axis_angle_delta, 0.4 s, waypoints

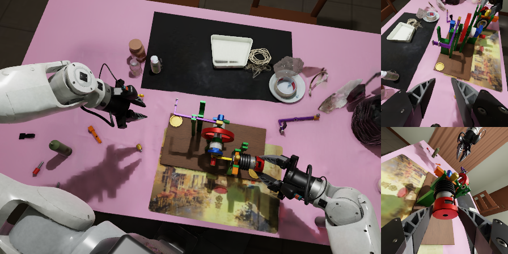R 403 -118 143, 3 92 -40, 70 27 66, 49. L 338 290 204, 34 -43 -84, -78 -63 0, 33. Camera 152 -5 960, 28 17 -95, 53 -85 0

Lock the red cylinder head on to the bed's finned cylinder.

right position: -0.4 0.8 0.0; rotation: -0.42 0.10 -0.90 0.1; gripper: 0.7
left position: 0.0 0.0 0.0; gripper: 3.4
